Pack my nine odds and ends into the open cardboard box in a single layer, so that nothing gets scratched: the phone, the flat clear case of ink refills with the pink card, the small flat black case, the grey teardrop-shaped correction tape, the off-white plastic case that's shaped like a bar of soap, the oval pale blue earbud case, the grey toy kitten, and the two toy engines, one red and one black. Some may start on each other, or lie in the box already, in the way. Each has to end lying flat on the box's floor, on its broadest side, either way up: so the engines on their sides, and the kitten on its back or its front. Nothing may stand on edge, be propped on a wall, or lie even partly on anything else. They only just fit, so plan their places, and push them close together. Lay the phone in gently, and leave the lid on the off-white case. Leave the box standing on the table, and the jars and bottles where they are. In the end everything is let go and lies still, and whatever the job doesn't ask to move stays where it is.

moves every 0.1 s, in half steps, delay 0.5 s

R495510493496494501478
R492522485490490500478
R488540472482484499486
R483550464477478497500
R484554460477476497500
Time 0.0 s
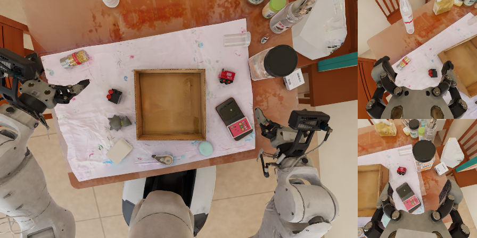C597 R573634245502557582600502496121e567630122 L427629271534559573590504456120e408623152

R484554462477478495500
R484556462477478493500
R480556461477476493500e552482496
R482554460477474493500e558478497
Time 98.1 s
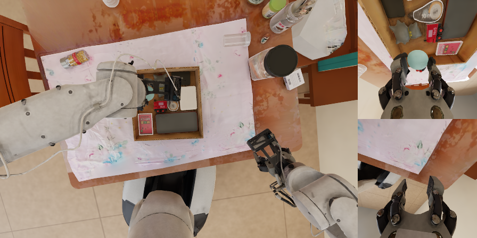C597 R573656207490598515581500558053e623566139 L471657254502600498498498400048e408561219

L504532499
L500534498
L498530498
L498524498
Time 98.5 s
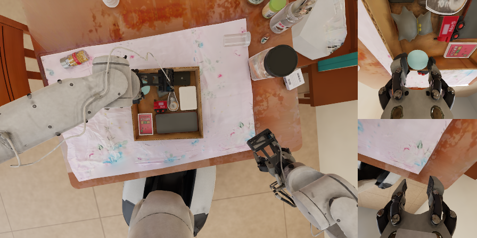C597 R573656207490598515581500558053e623566139 L467667257502600498503498400048e409566219

L498520498
L498518498
L500514498
L498510502
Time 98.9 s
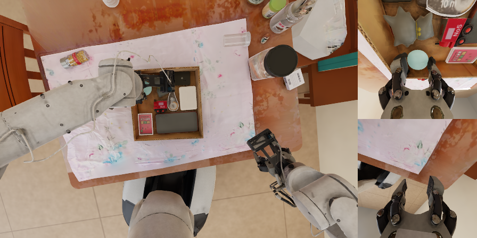C597 R573656207490598515581500558053e623566139 L468672257503600499503499400048e410570219

L497508509
L497508507
L498508502
L500506498
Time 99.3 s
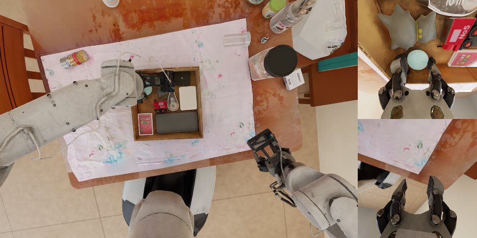C597 R573656207490598515581500558053e623566139 L468675257503600499503499400048e411572219

L500504498
L500504498
hold
hold
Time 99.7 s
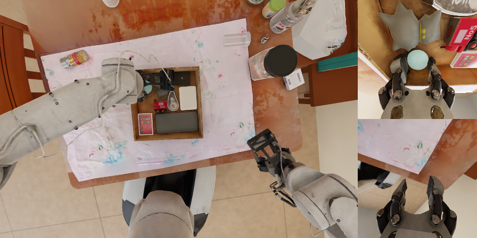C597 R573656207490598515581500558053e623566139 L468676259503600499503499400048e412572219

hold
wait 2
L500500500500500502514
L500500500500500500506
hold
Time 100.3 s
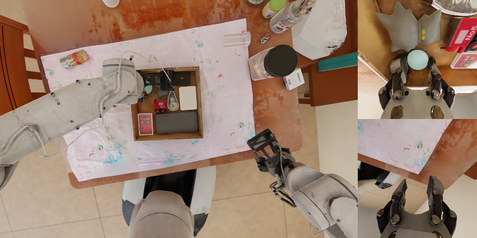C597 R573656207490598515581500558053e623566139 L468677258503600499503498400048e412572219

hold
hold
hold
hold
L500488500
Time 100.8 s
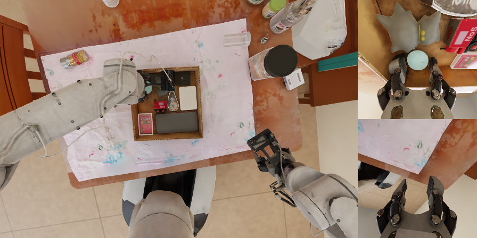C597 R573656207490598515581500558053e623566139 L468677258503600499503499400055e413573219

L500476500
L502448502
L503428504
L490408501502506500500
L475400496502514500500
L454442491502522498500e440478477
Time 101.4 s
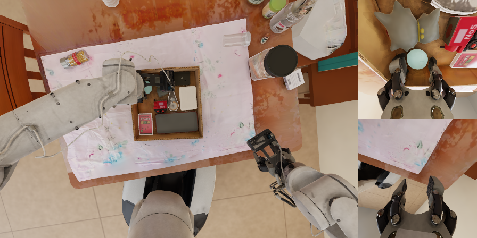C597 R573656207490598515581500558053e623566139 L467675258502600498503498400054e411571219

L441488487502528498500e441502470
L444514480498524498500
L451516481498522498500
L453516485500522500500
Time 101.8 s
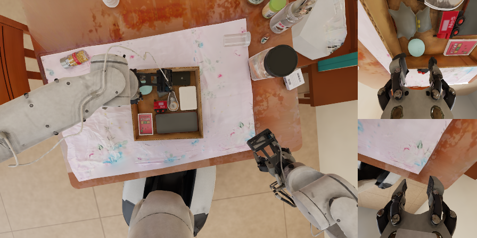C597 R573656207490598515581500558053e623566139 L465662257502600498500498400054e406565218

L453518483500518500500
L465514485498516500500
L478510489498508500500
L485508492500506500514
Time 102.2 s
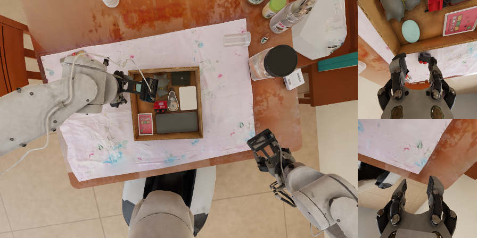C597 R573656207490598515581500558053e623566139 L453659255502600498480499402054e395563212

L483508492500508500514
L483506492500508498510e493486497
L487506494500506498500e496482501
L486502498500506502500
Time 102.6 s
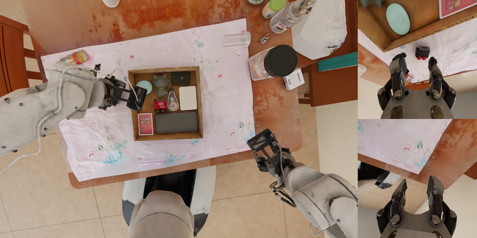C597 R573656207490598515581500558053e623566139 L446661253501600498470498405054e390563209

L487504496500506500500
L489504496500506500500
L489504496
L495502497
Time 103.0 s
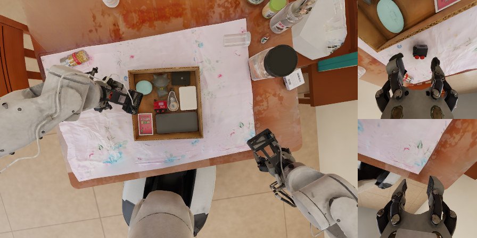C597 R573656207490598515581500558053e623566139 L442663251502600498464499407068e388562208

Le503488504
Le505488505
hold
L504500499
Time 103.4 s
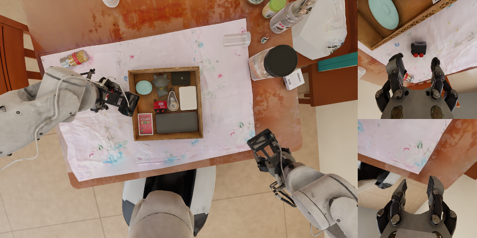C597 R573656207490598515581500558053e623566139 L440663251501600498461499408068e387561208

L506500499
L504498499
hold
hold
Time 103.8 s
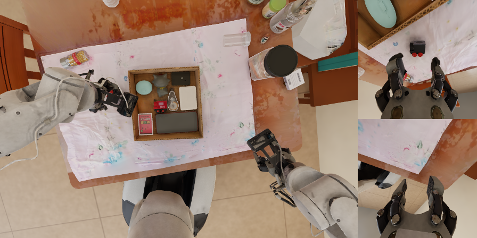C597 R573656207490598515581500558053e623566139 L439664251501600498461498408068e387560208

hold
hold
L500530500
L502558500500496500500
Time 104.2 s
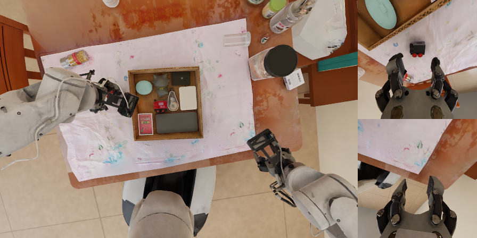C597 R573656207490598515581500558053e623566139 L439664250501600498461498408068e388561208

L499568496
L497560496
L497538496
L497520496
L498512500e512492510
L500508500500500500460e511490508
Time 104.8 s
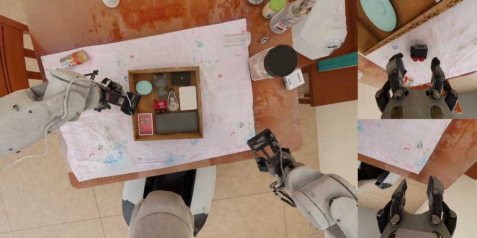C597 R573656207490598515581500558053e623566139 L440672251502600498462499407068e390563209

L496502501500502502460
L498500502500500500460
L500500500500500500460
L500500500500500500460
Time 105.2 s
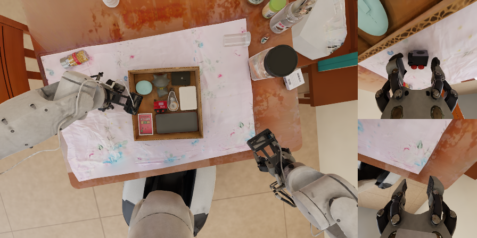C597 R573656207490598515581500558053e623566139 L440677250502600498463499407068e392566210

L500500500500500500460
L500488500
L500476500
L498458502
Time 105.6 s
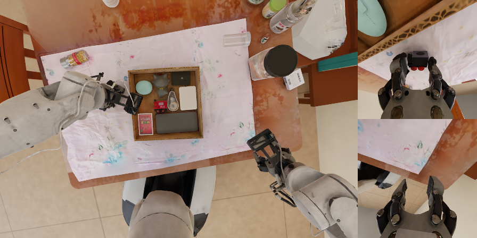C597 R573656207490598515581500558053e623566139 L440678250502600498462499407052e393565211

L498446502
L503462506
L503484506e502486502
hold
